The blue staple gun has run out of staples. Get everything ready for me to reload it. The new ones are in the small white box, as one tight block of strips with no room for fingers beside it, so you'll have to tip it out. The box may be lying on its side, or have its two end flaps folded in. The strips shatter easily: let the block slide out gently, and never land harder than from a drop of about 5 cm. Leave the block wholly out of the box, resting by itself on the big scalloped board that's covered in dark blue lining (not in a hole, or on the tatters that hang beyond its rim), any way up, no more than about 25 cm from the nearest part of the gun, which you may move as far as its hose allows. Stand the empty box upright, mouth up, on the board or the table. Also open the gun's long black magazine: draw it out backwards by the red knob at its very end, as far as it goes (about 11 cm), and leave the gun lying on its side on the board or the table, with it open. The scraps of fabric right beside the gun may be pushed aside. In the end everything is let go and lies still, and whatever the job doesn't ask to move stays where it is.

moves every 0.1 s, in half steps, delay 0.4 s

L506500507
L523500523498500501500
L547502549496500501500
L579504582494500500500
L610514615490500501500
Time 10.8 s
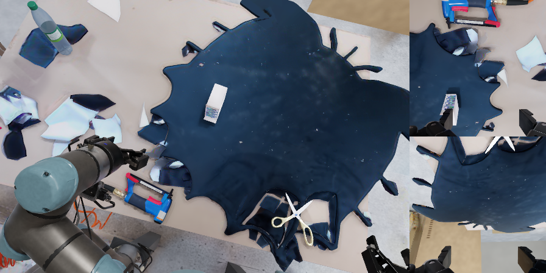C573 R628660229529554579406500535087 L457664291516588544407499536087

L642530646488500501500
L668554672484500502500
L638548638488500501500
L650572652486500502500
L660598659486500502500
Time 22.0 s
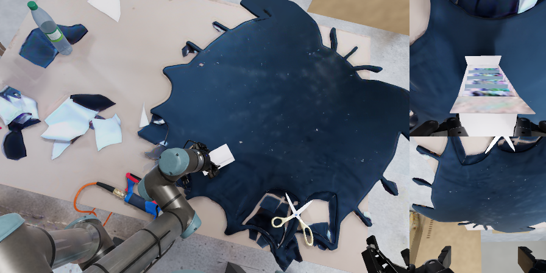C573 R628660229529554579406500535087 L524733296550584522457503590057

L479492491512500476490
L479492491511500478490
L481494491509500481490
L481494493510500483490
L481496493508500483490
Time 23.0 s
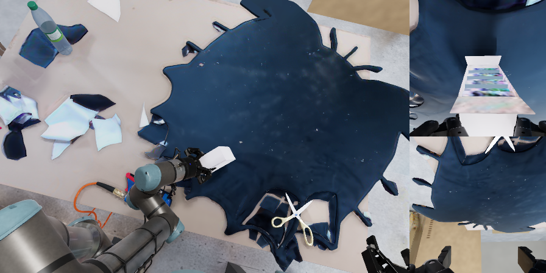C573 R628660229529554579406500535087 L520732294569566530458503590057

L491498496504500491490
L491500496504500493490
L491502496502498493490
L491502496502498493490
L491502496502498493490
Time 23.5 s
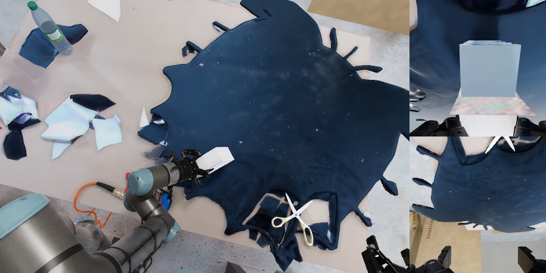C573 R628660229529554579406500535087 L518731293573560533458502591057

L491502496502500493490
L491502496502500493490
L491502496502500493490
L491502496502500493490
L491500496503500495490
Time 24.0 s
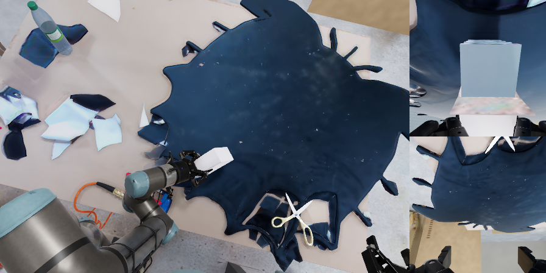C573 R628660229529554579406500535087 L517731292576556534458502591057

L491500496503500495490
L491500496503500495490
L491502498
L494502500
L496502499
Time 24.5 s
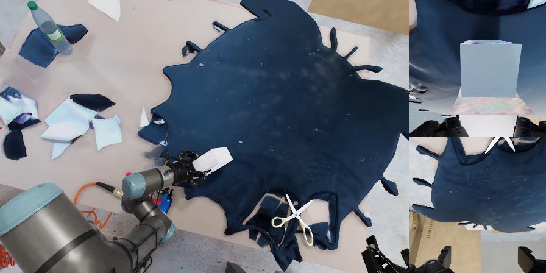C573 R628660229529554579406500535087 L516730291578553535458502591057

L498504501
L498504501
hold
hold
hold
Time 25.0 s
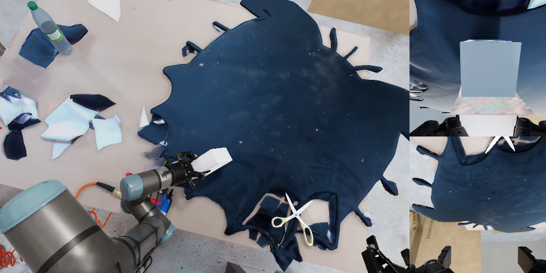C573 R628660229529554579406500535087 L515730291579551535458502591057

hold
hold
hold
L510496506497500505490
L520494511496498509490
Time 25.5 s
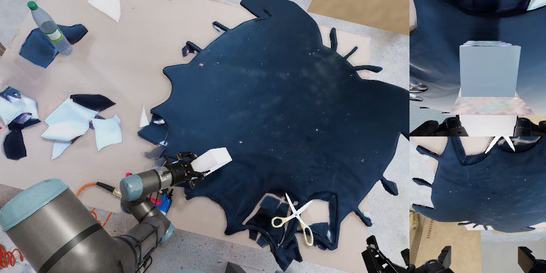C573 R628660229529554579406500535087 L515731291579551535458502591057

L530488517493498512490
L534486518494498514490
L538486518492498515490
L540486518492500517490
L543486519492500517490
L538488518492500517490
L541488520492500517490
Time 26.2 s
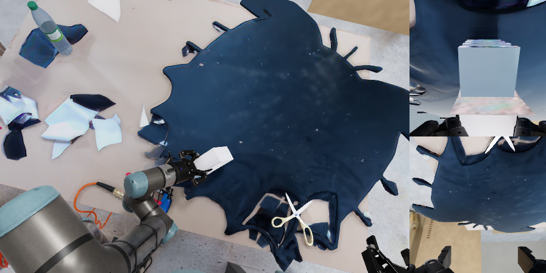C573 R628660229529554579406500535087 L517731293576556534457502590057

L541490520492500517490
L543490521492500517490
L540490518494500514490
L541492520494500514490
L543492519494500514490
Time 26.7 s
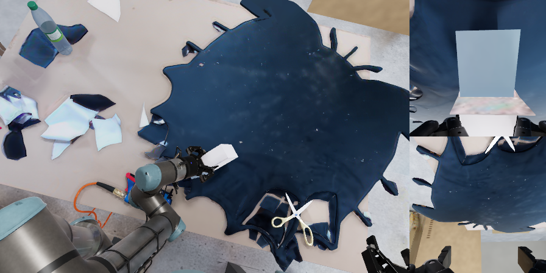C573 R628660229529554579406500535087 L523730296570564532457503590057

L543494521492500515490
L540494518493500512490
L543494519494500514490
L543496519494500514490
L545500521492500515490
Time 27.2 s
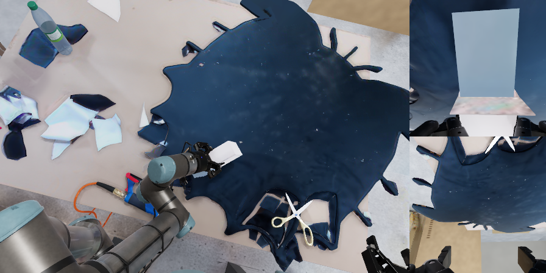C573 R628660229529554579406500535087 L529729298564571529456503590057

L540500518494500514490
L541500520493500512490
L543502519493500512490
L543502521493500512490
L545502521495500512490
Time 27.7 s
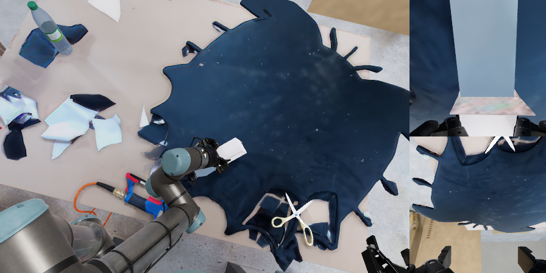C573 R628660229529554579406500535087 L535729301558577526456503590057

L545500521494500510490
L547500520496500509490
L547498520496500507490
L548498522496500507490
L543498519497500505490
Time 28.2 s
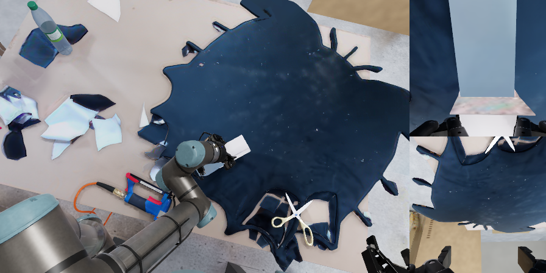C573 R628660229529554579406500535087 L541730305552582523456503590057

L540494524498502509490
L538492525499504511490
L537490529500506515490
L532490526499506513490
L520482534503510524490
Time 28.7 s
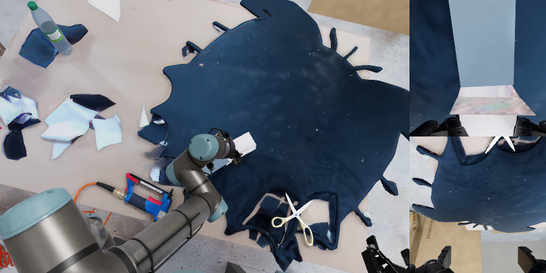C573 R628660229529554579406500535087 L547730308549585522456503590057

L509472541503514534490
L497464551504518545490
L489456557506522552490
L483450559507524556490
L479448560508526560490
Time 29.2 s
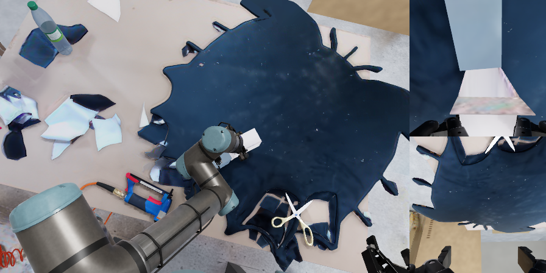C573 R628660229529554579406500535087 L552729312542589520459499591057

L477446560508528560490
L476446563507528562490
L476444563507528562490
L476444563507528562490
L476444563507528562490
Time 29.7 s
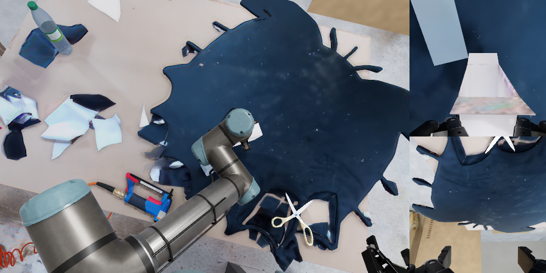C573 R628660229529554579406500535087 L550723320520596520470487594057

L476444563509528562490
L476444563509528562490
L478444564508528560490
L484456548506520546490
L491470534505514532490
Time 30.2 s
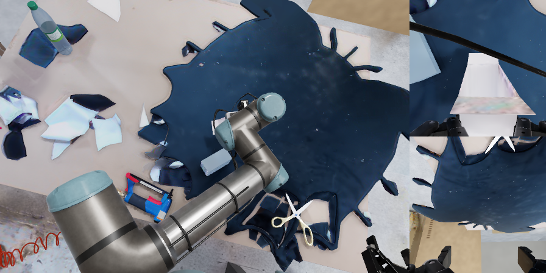C573 R628660229529554579406500535087 L546716330491597522490477597057

L497482518503508518490
L500490508500504508490
L501494504
L502496501
hold
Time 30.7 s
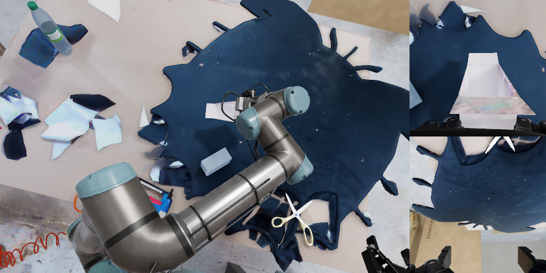C573 R628660229529554579406500535087 L542709338469591528508473596057

hold
hold
hold
hold
L496516501502502508490
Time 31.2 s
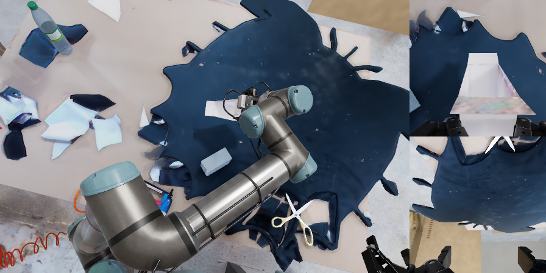C573 R628660229529554579406500535087 L542708339467590529510473596057

L484550502504506530490
L469596507506514560490
L458636512509524593490
L459658517512538617490
L474660526515552631490
L497650528513562631490
L520632528512564617490
L531602523507556592490
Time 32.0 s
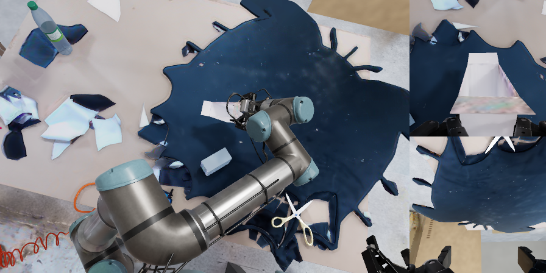C573 R628660229529554579406500535087 L539717339450580532520475595057

L529568515504540561490
L521540509502524537490
L514522505501514518490
L507510502501506510490
L502504501
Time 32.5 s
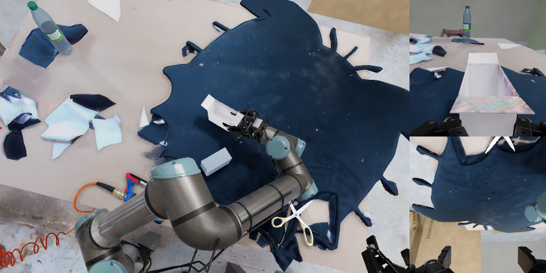C573 R628660229529554579406500535087 L538739343425537555557493582057

hold
hold
hold
hold
hold
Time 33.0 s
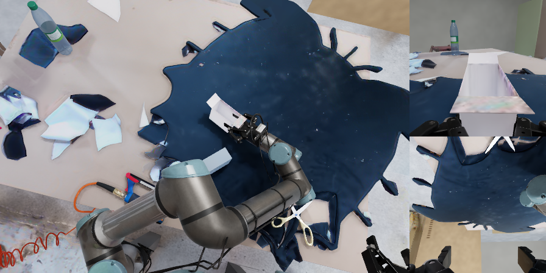C573 R628660229529554579406500535087 L540742344426528561564500577057

hold
L500500500499500498531
L500498500499500498531
L504494499499500498531
L505490496499500498531
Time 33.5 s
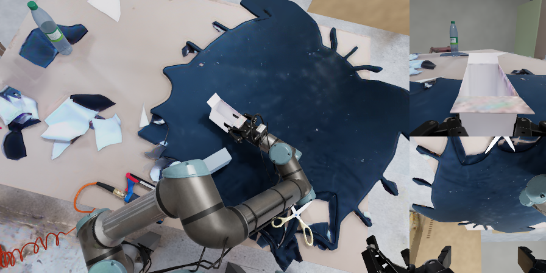C573 R628660229529554579406500535087 L540742344426527561564500577057

L522464482500500500525
L540440466500500500509
L546394463
L544358463
L532330473
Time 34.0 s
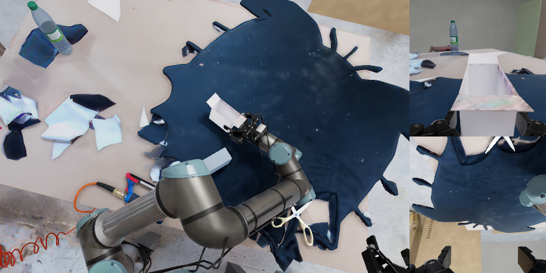C573 R628660229529554579406500535087 L540742344426528561564500577083

L520360482
L509352489
L505392495
L501424496
L501454498
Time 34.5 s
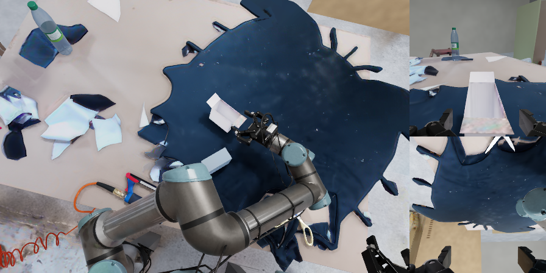C573 R628660229529554579406500535087 L546727339426527561564500577088

L499474498
L499486498
L499490498
L500494500
hold
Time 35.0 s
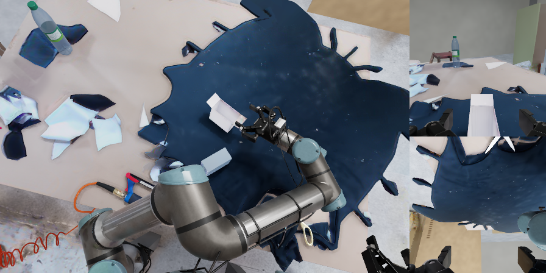C573 R628660229529554579406500535087 L547712338426527561564500577088

hold
hold
hold
hold
L492504500501498498500
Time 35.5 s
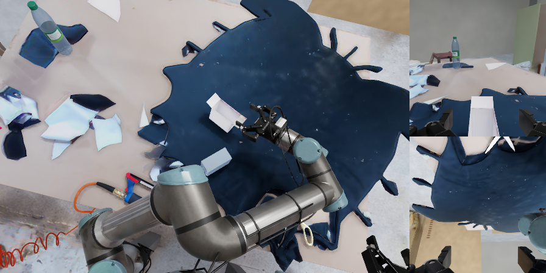C573 R628660229529554579406500535087 L547711338426528561564500577088

L468506505506490490500
L432512508511478480500
L383518512518462468500
L337528512525444454500
L294538505534428443500
L258548494542412433500
L233560478550398424500
L288550477540416441500
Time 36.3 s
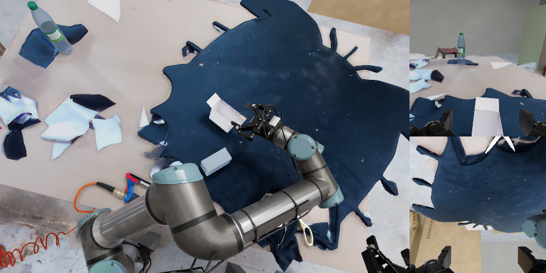C573 R628660229529554579406500535087 L540712339423531557557492582088

L280558461545406438500
L273568444551396436500
L255580422558378430500
L305566431547400444500
L304574415551390442500
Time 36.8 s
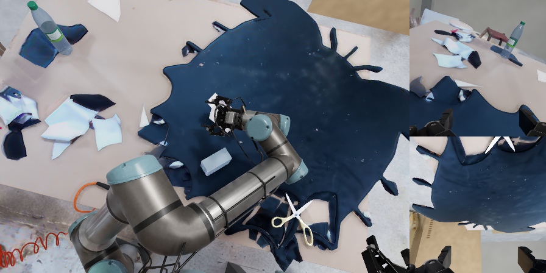C573 R628660229529554579406500535087 L506719338418549530511462592088

L310578399552380442500
L305586380555366437500
L308590362557354435500
L325588353555350435500
L348582349551350436500
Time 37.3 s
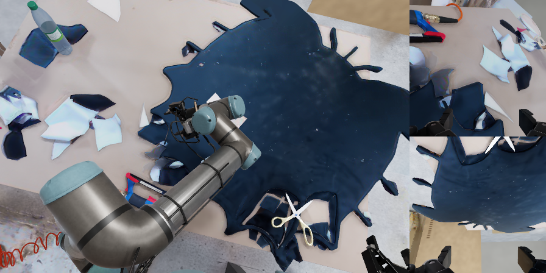C573 R628660229529554579406500535087 L474729329429570502450447568088

L372574351546356440500
L397564358540366443500
L416554370534378449500
L437546383529392455500
L451536399522410461500
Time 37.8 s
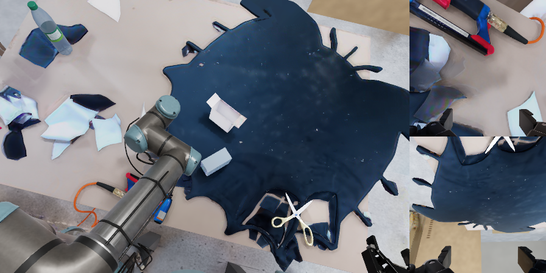C573 R628660229529554579406500535087 L447741309463591485408462497088

L465528418518428468500
L477520440512448476500
L485512461506468486500
L492508477504482491500
L496504487501490496500
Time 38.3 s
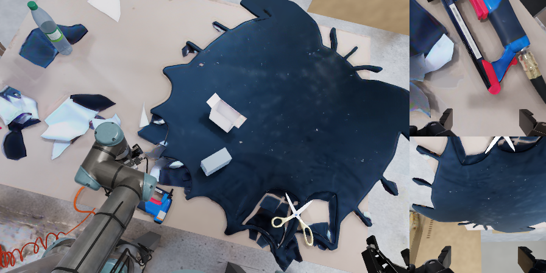C573 R628660229529554579406500535087 L434749291497599490422491438088

L498504492
L498502494
L499502496
hold
hold
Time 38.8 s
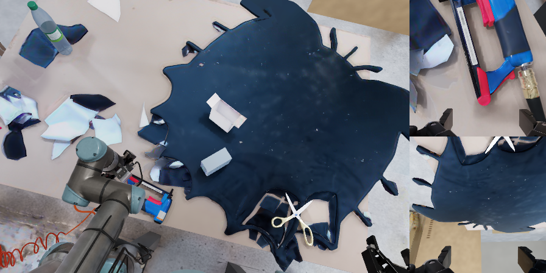C573 R628660229529554579406500535087 L432751285506600494434500425088

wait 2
R499502502
R496504507500494500500
R490512515498488501500
R485520527498480501500
R476530540496472501500
R464542556497464503500
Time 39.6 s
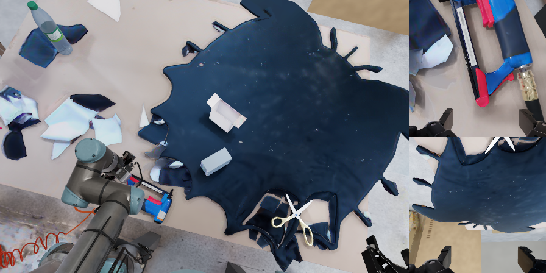C573 R628660230529554579406500535087 L432751284507600494435500424088

R451554570495456504500
R434566585495448504500
R413580599492442502500
R391592609492436502500
R364606616492432500500
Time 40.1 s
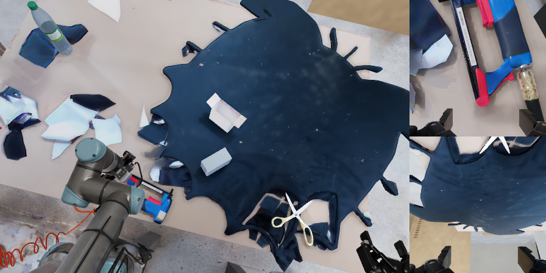C573 R626663234520555581403500524087 L432751284506600494435500424088

R335618618492428500500
R306628616491426498500
R341602585494444500500
R319608575493442498500
R295614563493440498500
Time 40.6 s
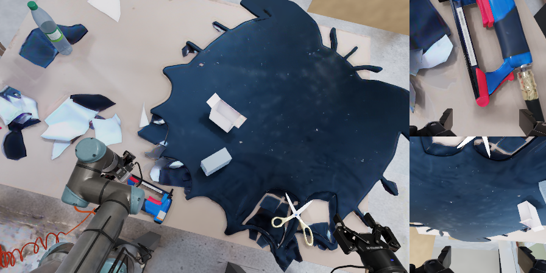C573 R610677251492558581400499490087 L432751284506600494434500424088

R261628551493434498500
R304604535495448497500
R285610518495446497500
R271612497495444495500
R315590491495456497500
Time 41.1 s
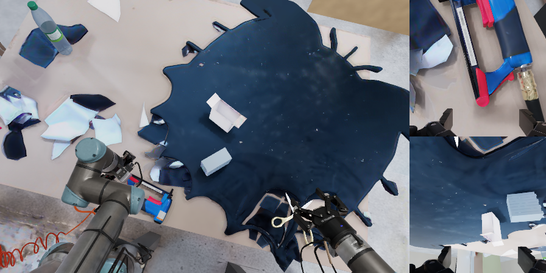C573 R586692263469561573408499462087 L432751284506600494435500424088

R296598473495452497500
R288600453497452497500
R272606434497448497500
R320584440497458497500
R325582428497460497500
